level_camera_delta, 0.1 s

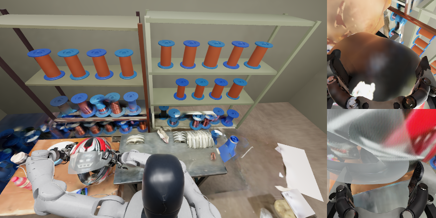R -402 960 394, -89 43 16, 16 -4 99, 104. L -676 968 458, 30 75 59, 11 -64 76, 118. Camera 1123, 2 71 70, 100 -3 0

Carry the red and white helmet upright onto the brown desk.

R484525480500495503497 L510523505503503495497
